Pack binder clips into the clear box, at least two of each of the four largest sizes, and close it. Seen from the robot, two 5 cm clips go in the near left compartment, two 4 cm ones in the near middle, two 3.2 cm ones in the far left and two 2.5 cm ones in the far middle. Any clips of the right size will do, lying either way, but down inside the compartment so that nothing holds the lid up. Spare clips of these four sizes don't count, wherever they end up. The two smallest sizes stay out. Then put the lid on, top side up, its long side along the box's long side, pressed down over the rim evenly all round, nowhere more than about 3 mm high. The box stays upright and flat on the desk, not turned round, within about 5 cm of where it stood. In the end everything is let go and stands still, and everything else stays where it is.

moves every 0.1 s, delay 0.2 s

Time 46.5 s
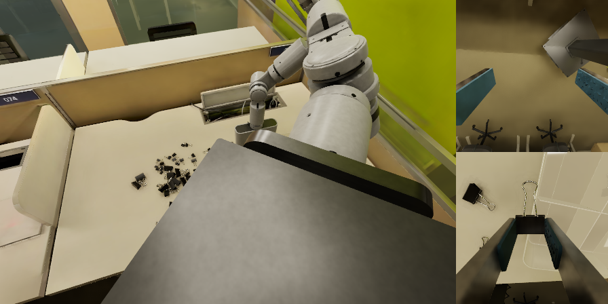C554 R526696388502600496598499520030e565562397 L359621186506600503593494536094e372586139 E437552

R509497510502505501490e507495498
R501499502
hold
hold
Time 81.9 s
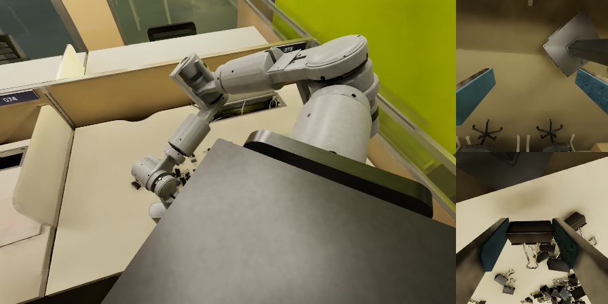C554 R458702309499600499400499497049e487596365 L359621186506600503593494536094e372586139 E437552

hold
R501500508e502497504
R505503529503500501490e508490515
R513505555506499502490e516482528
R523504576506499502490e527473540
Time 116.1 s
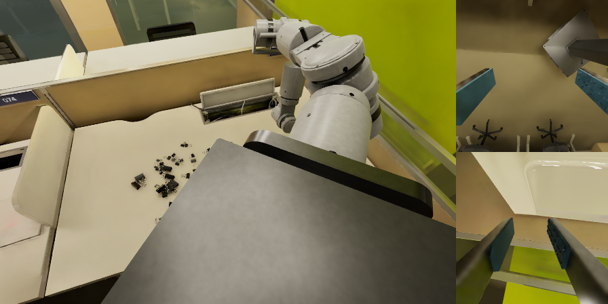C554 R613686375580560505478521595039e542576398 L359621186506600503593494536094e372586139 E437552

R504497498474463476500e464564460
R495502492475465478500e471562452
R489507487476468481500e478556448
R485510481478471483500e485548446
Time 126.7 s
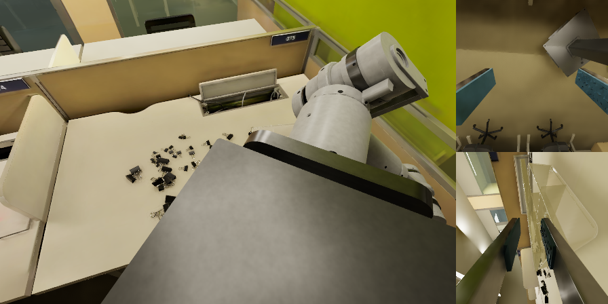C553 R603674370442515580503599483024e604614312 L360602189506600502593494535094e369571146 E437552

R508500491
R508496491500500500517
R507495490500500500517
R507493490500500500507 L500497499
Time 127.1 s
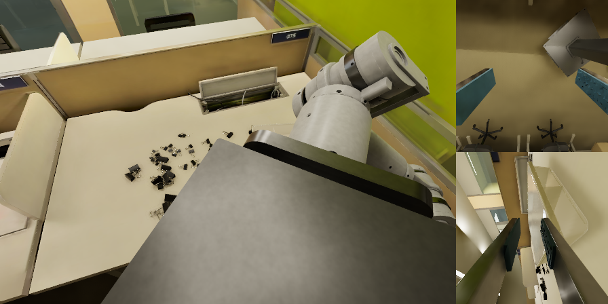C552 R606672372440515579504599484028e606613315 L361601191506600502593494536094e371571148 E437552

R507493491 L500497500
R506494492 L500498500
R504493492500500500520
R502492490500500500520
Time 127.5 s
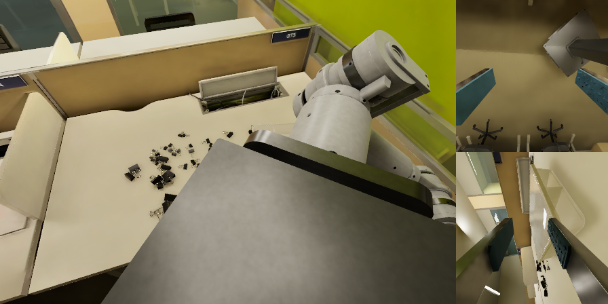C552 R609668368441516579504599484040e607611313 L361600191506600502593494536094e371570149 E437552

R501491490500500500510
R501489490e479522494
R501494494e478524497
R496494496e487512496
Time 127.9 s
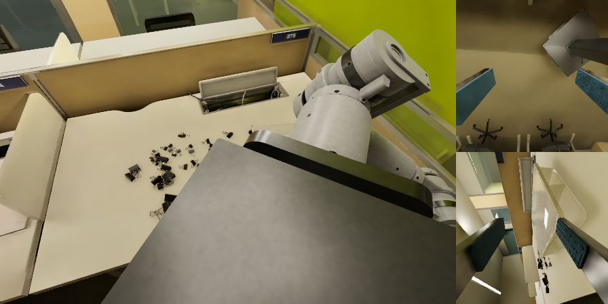C552 R610665363441516579504598483060e607611311 L361600191506600502593494536094e371570149 E437552

R500491492
R501490491
R501490490
R501494495
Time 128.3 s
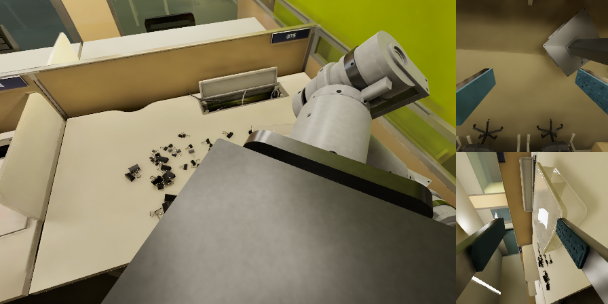C552 R610662360440516579504598483060e602617309 L361600191506600502593494536094e371570149 E437552

Re499501505
Re499500505
hold
hold
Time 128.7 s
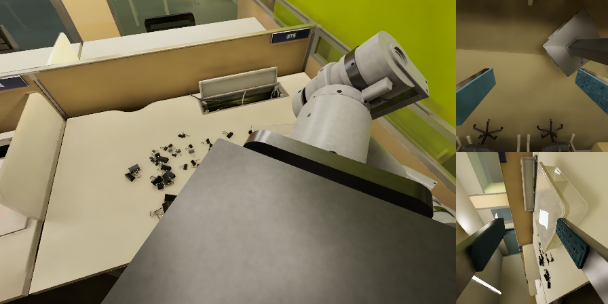C552 R611660358441516579504598483060e601617307 L361600191506600502593494536094e371570149 E437552

hold
hold
hold
hold
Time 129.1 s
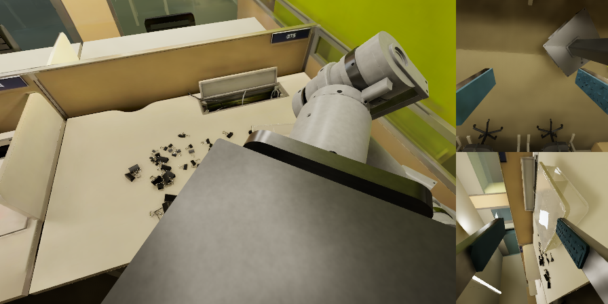C552 R611660358441516579504599483060e601617307 L361600191506600502593494536094e371570149 E437552

hold
hold
hold
hold
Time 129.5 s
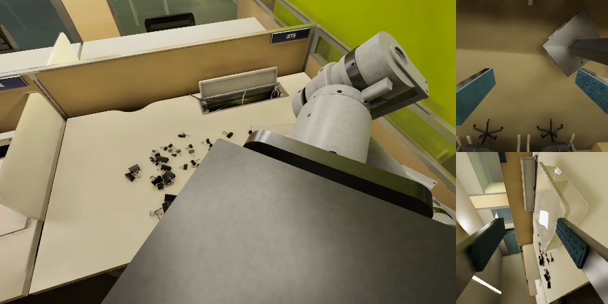C552 R611660358441516579504598483060e601617307 L361600191506600502593494536094e371570149 E437552

hold
hold
hold
hold
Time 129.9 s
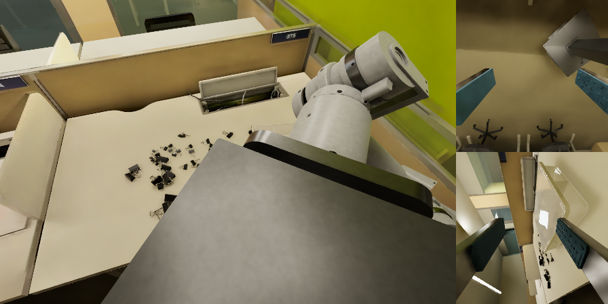C552 R611660358441516579504598483060e601617307 L361600191506600502593494536094e371570149 E437552

hold
hold
hold
hold
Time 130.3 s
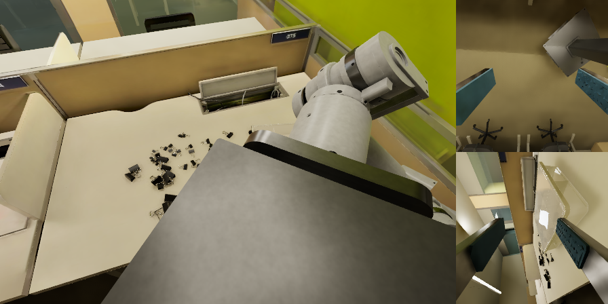C552 R611660358441516579504598483060e601617307 L361600191506600502593494536094e371570149 E437552

done
